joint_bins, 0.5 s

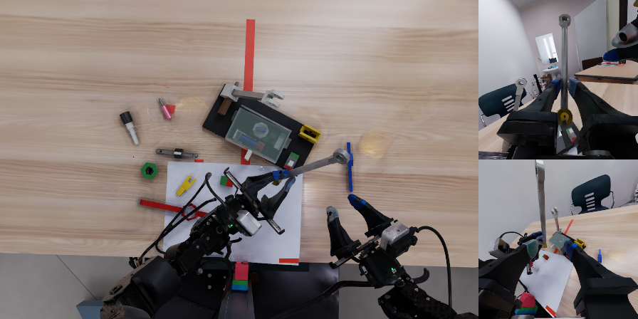R joints -4 81 -68 108 70 7 56, 220 -164 225, 83 54 -12, 45 -78 -43, 45. L joints -8 -12 54 60 -4 9 -56, 265 -70 193, 59 -72 35, -69 -68 -25, 12. Camera 222 20 1209, 7 0 -100, 4 -100 0

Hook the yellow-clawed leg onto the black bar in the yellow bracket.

123 103 148 122 118 137 114 122 128 128 128 128 128 128 128 0
